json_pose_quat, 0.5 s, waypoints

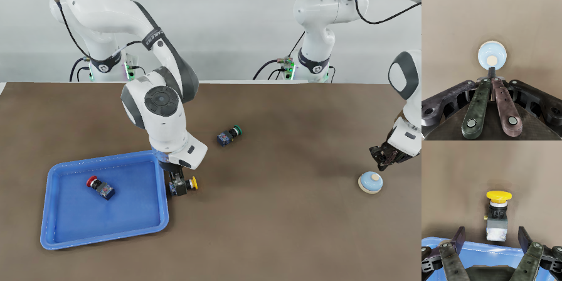R 575 -102 44, -3 1 -100, 95 31 -3, 80. L 559 471 93, -1 -1 -100, 6 -100 1, 0. Camera 1040 -18 874, -59 1 -81, 1 100 1
{"right": {"position": [0.575, -0.102, 0.044], "rotation": [0.017, -0.588, -0.808, 0.007], "gripper": 0.080}, "left": {"position": [0.559, 0.471, 0.093], "rotation": [0.004, 1.000, 0.029, -0.005], "gripper": 0.000}}

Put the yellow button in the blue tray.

{"right": {"position": [0.581, -0.098, 0.016], "rotation": [0.001, -0.598, -0.801, 0.000]}}
